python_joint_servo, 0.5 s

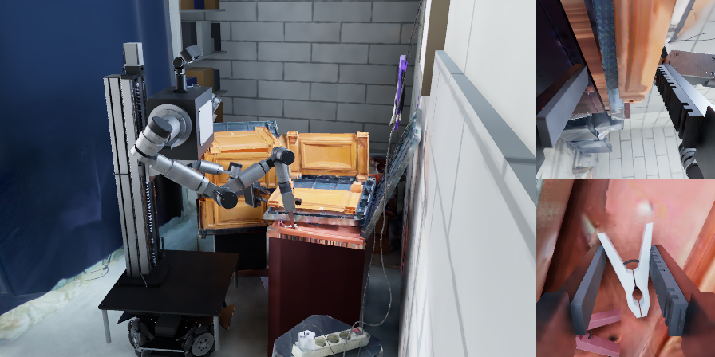R joints 143 -108 -115 -60 5 103 22, 439 -57 15, 20 3 -98, 17 -99 0, 25. L joints -61 -105 69 -102 -95 75 25, 312 197 26, 65 -76 3, -8 -3 100, 42. Camera 509 -1778 840, -9 93 -34, 100 10 0
right.servo_j([2.494, -1.891, -2.003, -1.046, 0.093, 1.802, 0.382])
right.gripper.move(0.025)
left.servo_j([-1.069, -1.826, 1.201, -1.783, -1.659, 1.315, 0.440])
left.gripper.move(0.042)

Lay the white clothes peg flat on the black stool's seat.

right.servo_j([2.509, -1.878, -1.982, -1.180, 0.099, 1.946, 0.373])
right.gripper.move(0.000)
